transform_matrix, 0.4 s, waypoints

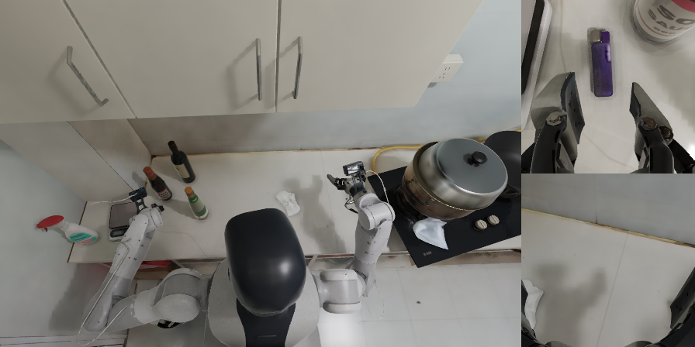R 457 -341 260, 93 25 -26, 27 -96 2, 126. L 396 489 68, 55 26 -79, 43 -90 0, 41. Camera -102 -12 1220, 50 0 -86, -3 -100 -2
right matrix: 0.242 0.268 0.932 0.457 0.085 -0.963 0.255 -0.341 0.966 0.018 -0.256 0.260; gripper: 0.126
left matrix: 0.715 0.434 0.548 0.396 0.345 -0.901 0.263 0.489 0.608 0.001 -0.794 0.068; gripper: 0.041

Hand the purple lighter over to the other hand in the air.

left matrix: 0.701 0.443 0.559 0.401 0.345 -0.897 0.277 0.499 0.624 -0.001 -0.782 0.014; gripper: 0.040
